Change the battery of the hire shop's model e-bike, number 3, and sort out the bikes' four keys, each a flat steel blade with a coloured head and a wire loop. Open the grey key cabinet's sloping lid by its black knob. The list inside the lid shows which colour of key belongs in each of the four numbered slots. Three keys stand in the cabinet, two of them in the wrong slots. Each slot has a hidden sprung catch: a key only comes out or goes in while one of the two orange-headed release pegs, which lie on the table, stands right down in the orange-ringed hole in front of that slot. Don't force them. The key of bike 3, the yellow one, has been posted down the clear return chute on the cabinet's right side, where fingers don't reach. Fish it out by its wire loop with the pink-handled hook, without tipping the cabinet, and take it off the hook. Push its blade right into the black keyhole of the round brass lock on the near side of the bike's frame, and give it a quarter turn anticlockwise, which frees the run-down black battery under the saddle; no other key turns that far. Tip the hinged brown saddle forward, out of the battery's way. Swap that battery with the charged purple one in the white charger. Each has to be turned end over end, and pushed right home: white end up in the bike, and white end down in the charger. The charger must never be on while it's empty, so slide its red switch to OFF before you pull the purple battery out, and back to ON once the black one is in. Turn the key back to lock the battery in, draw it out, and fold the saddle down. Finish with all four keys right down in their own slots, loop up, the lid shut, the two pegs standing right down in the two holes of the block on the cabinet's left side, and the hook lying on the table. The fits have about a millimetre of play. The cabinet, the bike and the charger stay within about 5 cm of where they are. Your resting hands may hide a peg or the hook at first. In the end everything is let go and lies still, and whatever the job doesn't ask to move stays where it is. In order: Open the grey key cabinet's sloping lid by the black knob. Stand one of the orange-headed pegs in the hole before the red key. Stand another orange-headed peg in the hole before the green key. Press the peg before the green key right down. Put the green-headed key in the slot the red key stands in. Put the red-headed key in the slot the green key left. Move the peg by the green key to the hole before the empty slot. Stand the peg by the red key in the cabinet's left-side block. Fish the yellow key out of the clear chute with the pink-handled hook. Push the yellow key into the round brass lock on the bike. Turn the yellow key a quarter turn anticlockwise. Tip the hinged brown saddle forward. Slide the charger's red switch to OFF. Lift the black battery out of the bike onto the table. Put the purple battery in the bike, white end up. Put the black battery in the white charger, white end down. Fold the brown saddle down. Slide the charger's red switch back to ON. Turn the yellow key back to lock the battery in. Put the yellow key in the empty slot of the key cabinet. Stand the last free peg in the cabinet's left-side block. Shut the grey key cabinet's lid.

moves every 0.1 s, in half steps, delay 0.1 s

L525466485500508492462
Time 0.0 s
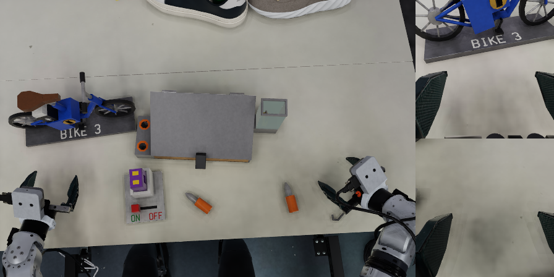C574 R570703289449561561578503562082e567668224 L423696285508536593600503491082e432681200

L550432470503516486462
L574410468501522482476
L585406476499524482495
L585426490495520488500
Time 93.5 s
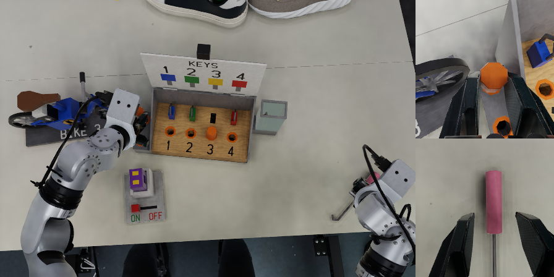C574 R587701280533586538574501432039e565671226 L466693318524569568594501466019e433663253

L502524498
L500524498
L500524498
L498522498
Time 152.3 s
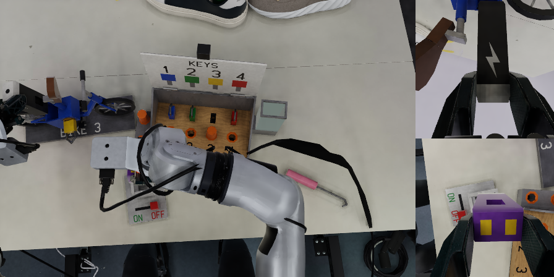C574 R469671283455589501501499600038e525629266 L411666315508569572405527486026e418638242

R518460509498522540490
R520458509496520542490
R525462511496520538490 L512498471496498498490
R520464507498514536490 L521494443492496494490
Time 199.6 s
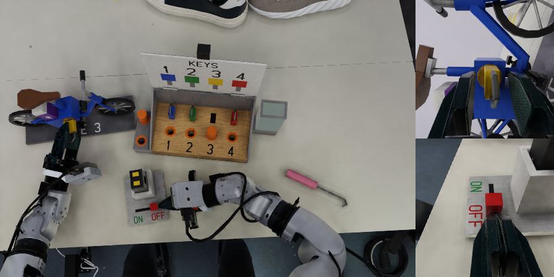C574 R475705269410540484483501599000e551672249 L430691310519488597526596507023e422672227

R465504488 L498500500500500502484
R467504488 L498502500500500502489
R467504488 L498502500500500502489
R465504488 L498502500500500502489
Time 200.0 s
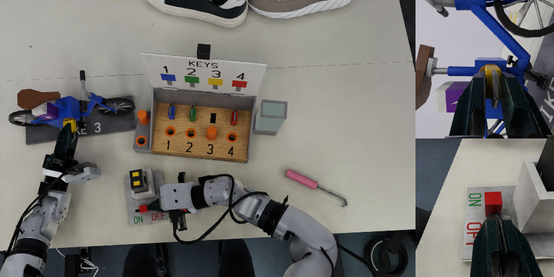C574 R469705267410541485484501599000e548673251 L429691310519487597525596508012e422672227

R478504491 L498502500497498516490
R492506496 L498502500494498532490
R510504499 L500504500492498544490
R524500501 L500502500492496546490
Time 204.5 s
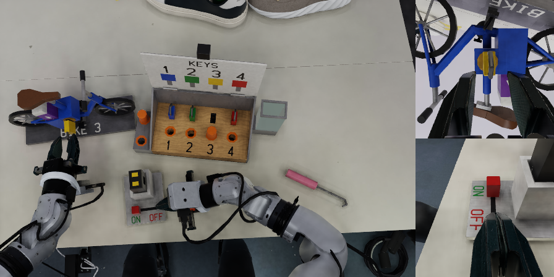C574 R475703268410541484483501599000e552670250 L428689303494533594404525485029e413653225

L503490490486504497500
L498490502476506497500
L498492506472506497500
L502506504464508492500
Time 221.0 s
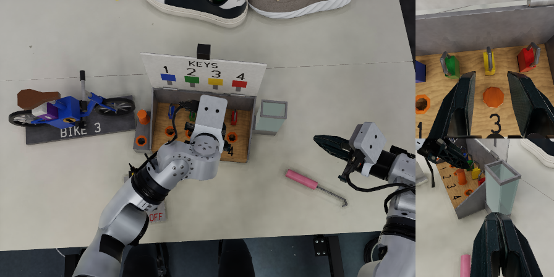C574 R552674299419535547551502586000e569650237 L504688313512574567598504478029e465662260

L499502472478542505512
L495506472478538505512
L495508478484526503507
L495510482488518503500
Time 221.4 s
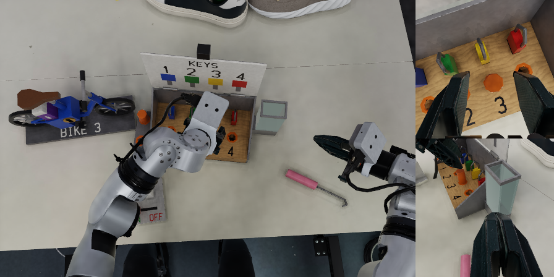C574 R552674299419535547551502586000e569650237 L504687310523581555590504457041e462657263

L495510482488516503500
L493510484488516503500
L491510484488516503500
L489512483490514503500
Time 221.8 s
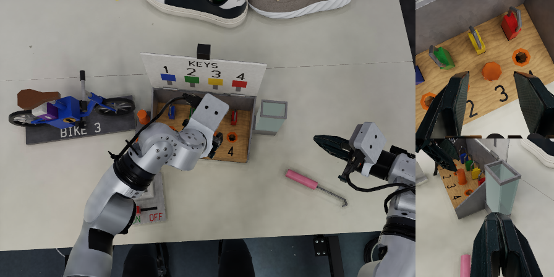C574 R552674299419535547551502586000e569650237 L503689307527584547585503447041e461655263

L493506490494508504500
L496502494496504502500
hold
hold
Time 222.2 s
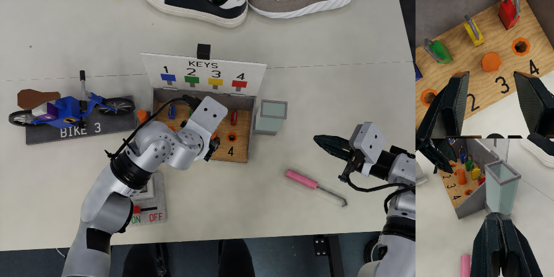C574 R552674299419535547551502586000e569650237 L502690305527586543582503443041e460655264

hold
hold
hold
hold
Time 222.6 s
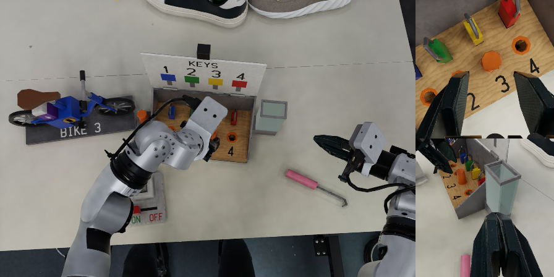C574 R552674299419535547551502586000e569650237 L502690305527586543582503443041e460655264

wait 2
L506516508
L509532514
L511544523502500500500
L511546523
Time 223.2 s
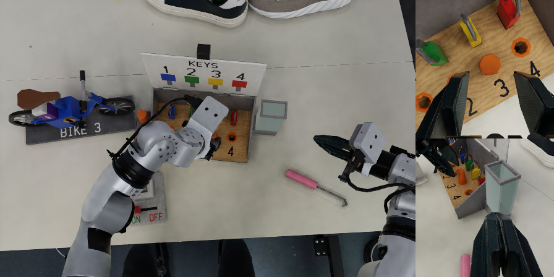C574 R552674299419535547551502586000e569650237 L503693306528587541582500443041e461654264

L507530516
L501514510
L500504504502500500460
L500502502502500500460
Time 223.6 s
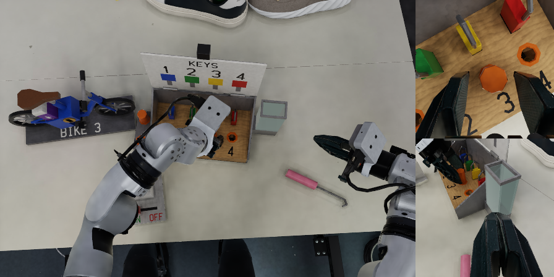C574 R552674299419535547551502586000e569650237 L504697308529586541582500443034e462654263

L500502502502500500473
L500502502502500500480
L500502500502500500480
L500502502500500500480
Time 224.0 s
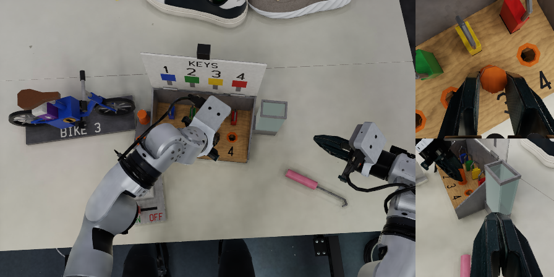C574 R552674299419535547551502586000e569650237 L504697308529586542582501442021e462654263

L502492500
L498484502
L502476500
L500468500
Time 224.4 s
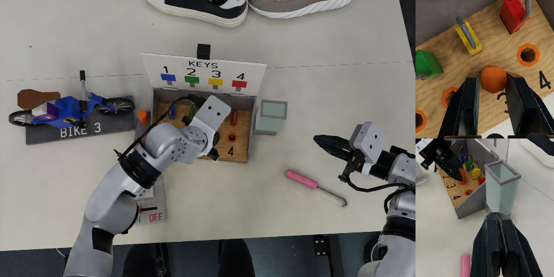C574 R552674299419535547551502586000e569650237 L504697308529586541582501442021e462654264

L500458500
L500450500
L502444500
L500450496
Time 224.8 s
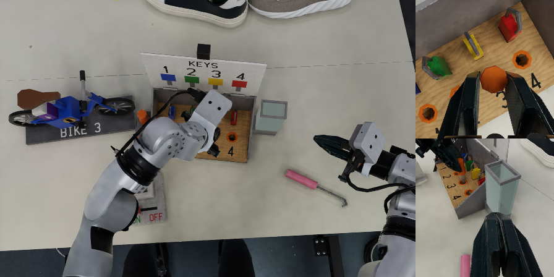C574 R552674299419535547551502586000e569650237 L505690309528586543582502443021e463651264

L500468494
L500486494
L470490490498508498490
L443484487500518498490
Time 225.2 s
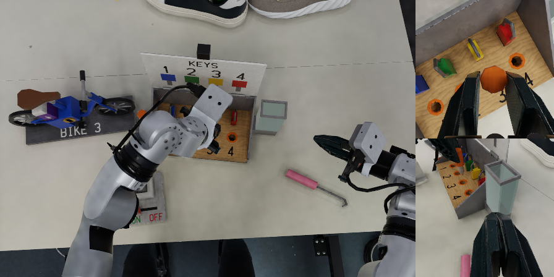C574 R552674299419535547551502586000e569650237 L504685309528586542582501443021e462647265

L431480482502524496490
L433480479502524498490e414480492
L435484475500524500490e421470486
L431484476496520502490
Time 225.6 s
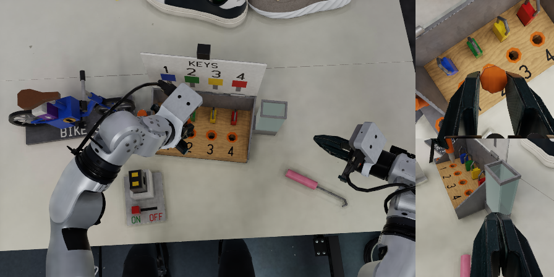C574 R552674299419535547551502586000e569650237 L489682308533585542577502436021e448647264

L439488473494520500490
L433490479498516502490
L437492483498512502490
L461494486498510502490
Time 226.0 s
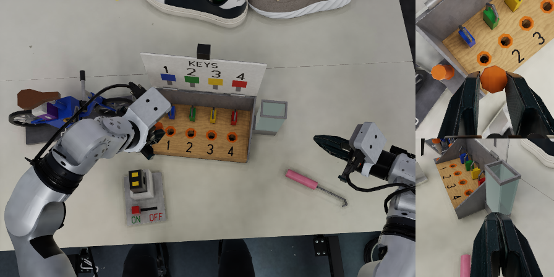C574 R552674299419535547551502586000e569650237 L477680304537586536570500429021e436642260

L468508496498506502490
L476516503500506500490e483490487
L474520509e485494489
L480520507500504500490
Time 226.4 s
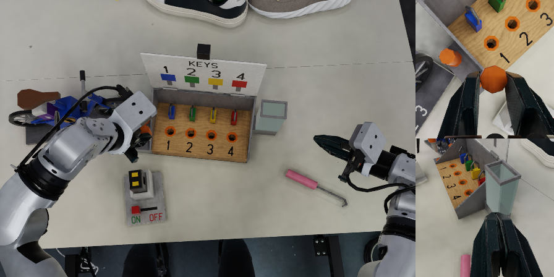C574 R552674299419535547551502586000e569650237 L471682303537587533567500425021e432640257

L486514507
L482512507
L484510507
L484508507500500500490
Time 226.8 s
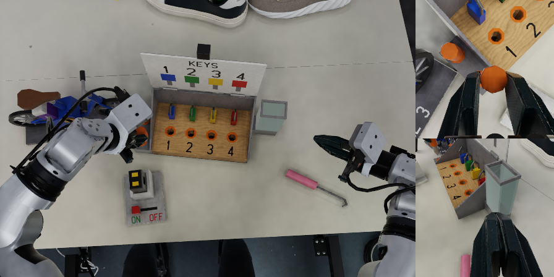C574 R552674299419535547551502586000e569650237 L469685303538587531564500423021e430640256

L484508507
L484506507
L488502505
L492498504
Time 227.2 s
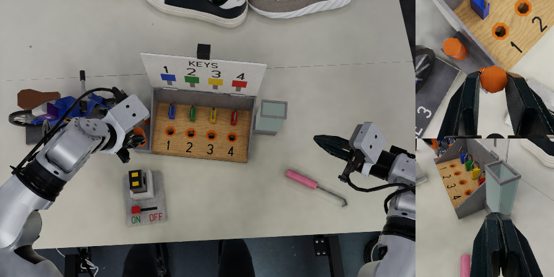C574 R552674299419535547551502586000e569650237 L467687304539587531563500422021e430641256

L494496504
L496496504
L494496504
L496496504
L498496502
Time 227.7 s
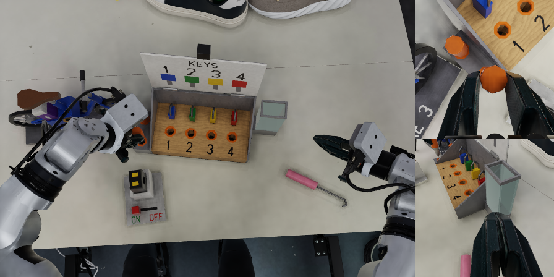C574 R552674299419535547551502586000e569650237 L467687304538587531563500423021e430641255

hold
hold
hold
hold
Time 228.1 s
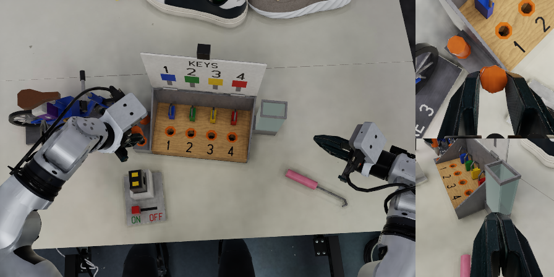C574 R552674299419535547551502586000e569650237 L466687304538587531564500423021e430641255

R485478515500502500500
R472456531498506500500
R462446538498506502500
R458452536496508502500
R458452536496510500500
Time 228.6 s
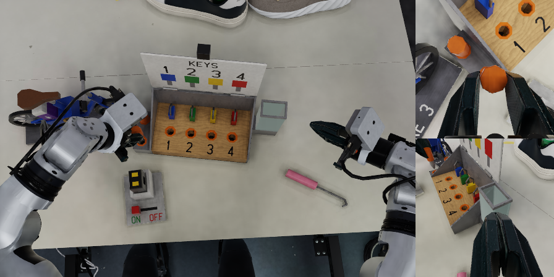C574 R548666305421534551554501584000e569646239 L466687304538587531564500423021e430641255

R458452532494510500500
R456450532496510500500
R454452532496510500500
R454454530496510500500
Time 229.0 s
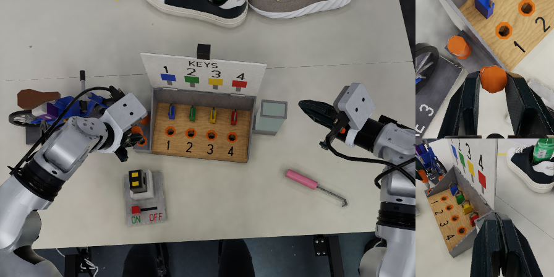C574 R541656311424534555559502580000e567643241 L466687304538587531564500423021e430641255

R452456530496512500500
R448458529496512498500
R448460529496512498500
R442468533496512498500 L496506500502500500490
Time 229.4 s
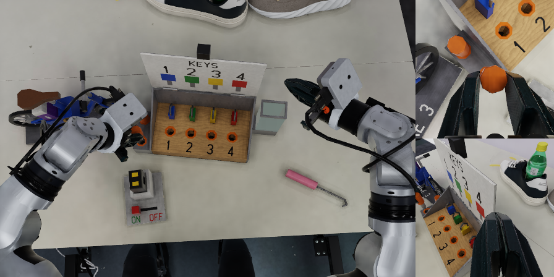C574 R533646317428534561565502576000e565639246 L466687304538587531564500423021e429641255

R438476539496514498500 L494512498504500498490
R440480539496514496500 L494514498
R440488541496514496500 L504518500
R442498543496516494500 L506522502
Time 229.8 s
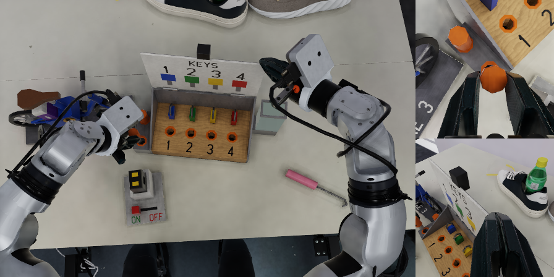C574 R521640323432535565570503571000e559637253 L464689304538587532565500424021e428642254

R444504543498516494500 L504526502
R465502528498512494500 L504518502
R471504523500510496500 L502518504
R469506520500508496500 L502520502
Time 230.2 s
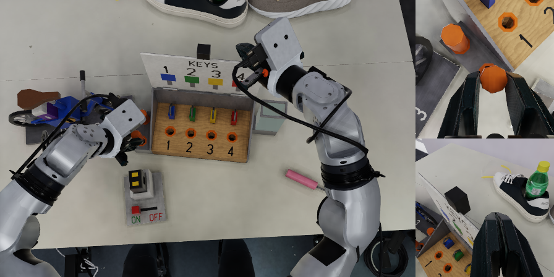C574 R513641329439537570576503565000e552636259 L465693304540586533564500423021e428645254

R461510518 L502522500
R469502514502504498500 L500520500
R473500513 L500518500
R475496511502502498500 L500516500
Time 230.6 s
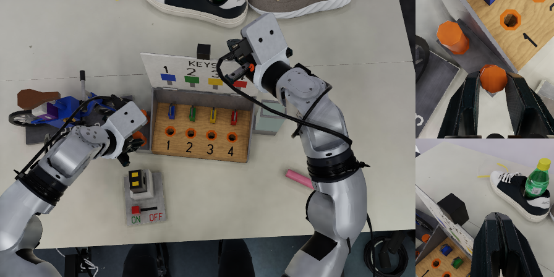C574 R509643332442539572579503562000e548637261 L466695304540586533564500423021e428646254

R476496509 L500514500
R478498509504502496500 L500512500
R478500509504502496500 L500512498
R478496507 L500512498
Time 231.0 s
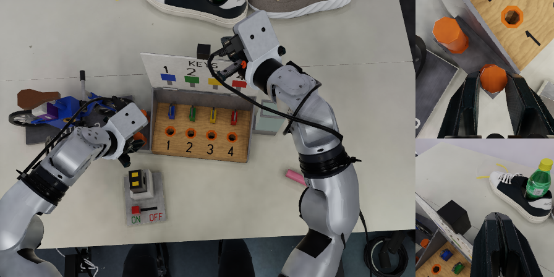C574 R507644334444539573580503560000e546637263 L466697304540586533564500423021e428647254

R484494505 L502508498
R488492501 L500508500
R488492499 L500508498
R486492499 L500508498
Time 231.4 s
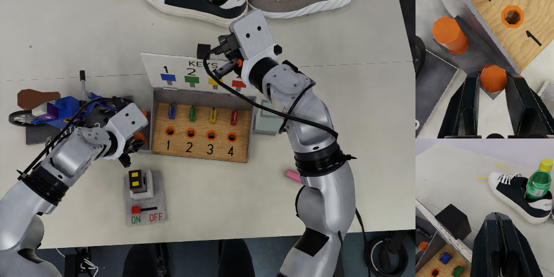C574 R506645335445539574581503559000e545638263 L466697304540585533564500423021e428647254

R486492499 L500508498
R490494499 L500508498
R494496500 L500508496
R496498500 L500506498
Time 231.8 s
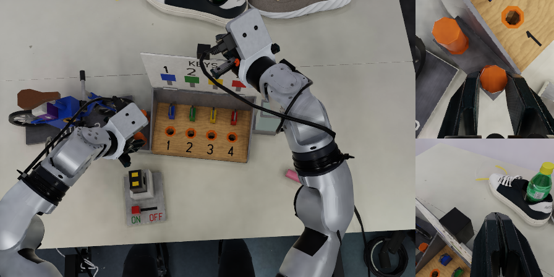C574 R505644335445539574580501559000e545637264 L466697304540585533564500423021e428647254

L500506498
L500506498
L500506498
L500506498
L500506498
R486504507 L500506498
R473508517504500500500 L500504498
R473512527 L500504498500500502514
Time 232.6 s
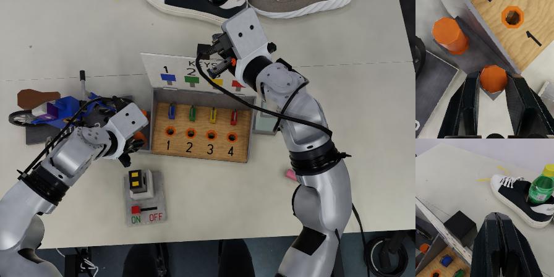C574 R502644335444538573580501560000e543637264 L466697304540585533564500423021e428647254

R482514531 L500504498500500502506
R487510519 L500504496
R490508507 L500496500
R492500470502498502500 L502494502
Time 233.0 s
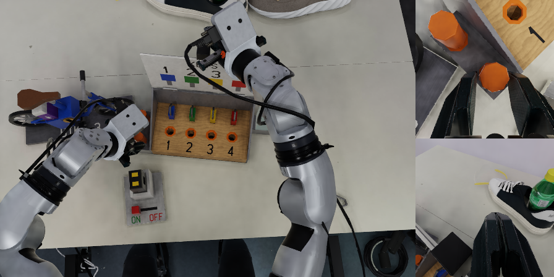C574 R500646340445537575581499559000e539638266 L465699304539586533564500423027e429648254

R491494439504500504500 L500494502
R489490435502498506500 L500496502
R482490429502496506500 L498466496502498502500
R478492425506494508500 L494436492502496504500
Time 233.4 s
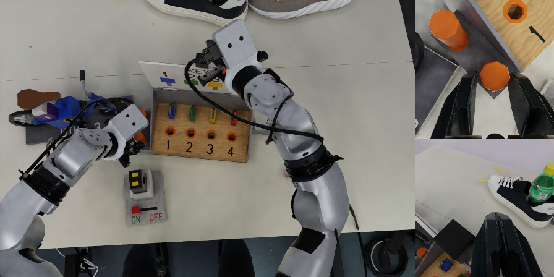C574 R501646333448536577583498556000e545643263 L465698304538586533565501424027e428647254

R474492419508492508500 L495426486500496504500
R476496417508492508500 L520446501501488510500
R476504413506494508500 L547462518503480514500
R476504419505492510500 L553472523503478514500
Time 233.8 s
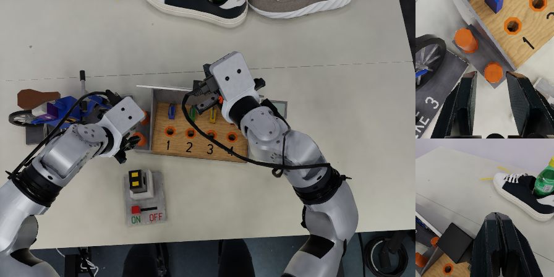C574 R499648321448532579583498556000e551650260 L467687305532587538568507427027e429642255

R476510421507492510500e511552479 L520472505508476502533
R472528414504488508500e507560474 L502460494521476489533
R474532423502488506500 L501456488523482483520
R474540429498488502500 L485452477521488481500
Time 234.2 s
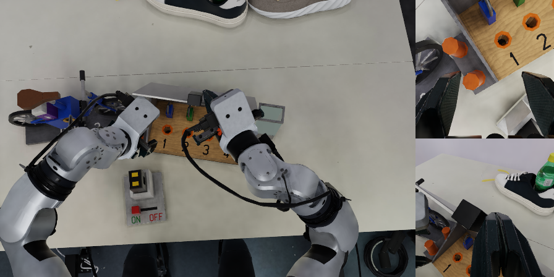C574 R500650311450525583585498552000e554658255 L469685304524587544577511437058e432645257

R473552435494488500500 L467450470521492479500
R475562435490488499500 L456460454519496479500
R476550451490488499500 L480474461511502485500
R478556455486488497500 L474474467511502485500
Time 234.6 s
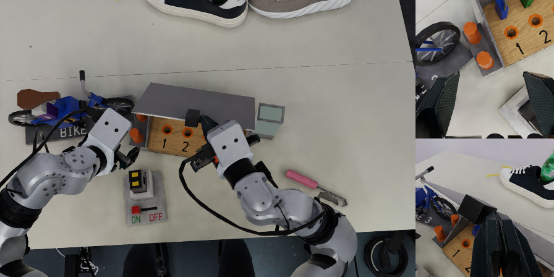C574 R498657301450525583585497553000e556665251 L460678297528578556583510445059e420646245

R480564455482490495500 L466476466511502483500
R482574451480490493500 L442480459513498485500
R482558461482490495500 L465472476515500487500
R484556469484492495500 L465476488513502489500
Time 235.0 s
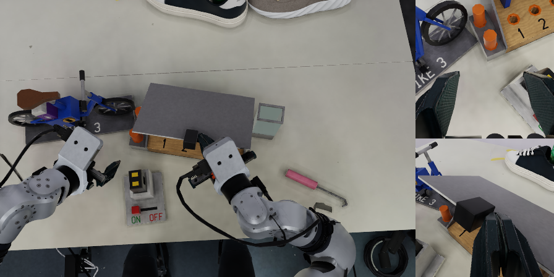C574 R498665296450532580584497554000e556668248 L452676291533574558584505447059e414642232

R485560473484492495500 L450480493513500487500
R485574471482492493500 L424486492511496489500
R485554475486492495500 L454472506516500491500
R487550481488494497500 L461472514519502487500
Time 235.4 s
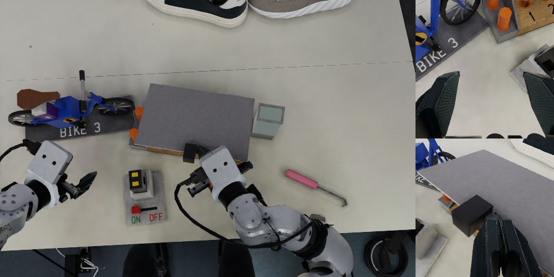C574 R497674293451540577584498554000e556672245 L441676287534572560586502448059e414631220

R487554483488494497500 L450494503513500483500
R487564485484494495500 L412512492506494490500
R489548487488494495500 L428518488502494494500
R488552491486494495500 L456514492
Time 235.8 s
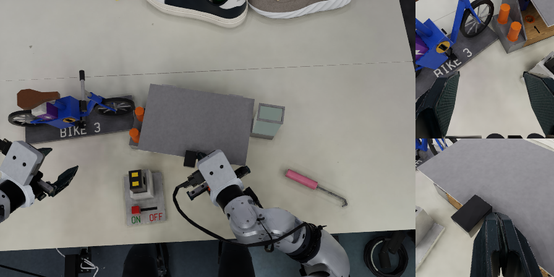C574 R497683292453546575584497555000e555674243 L433673288541563566585499448059e417623218

R488560493484494497500 L480508495
R488564497482494497500 L486506497e494510494
R490558499484494497500 L486504497e494510494
R490552501486494497500 L486512493494496504500
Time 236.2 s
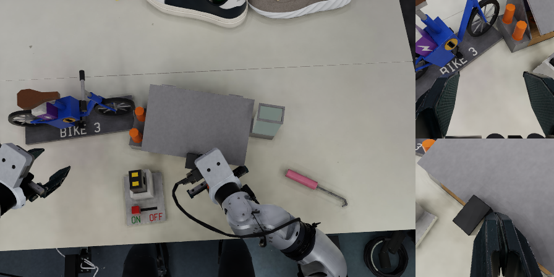C574 R497691293455553572583497555000e554676242 L431672288542561567585500448059e417623217

R490546501488496499500 L485522489490494503500
R488530497492496502500 L490510495
R488516491494496504500 L496500500
R499486472496492504500
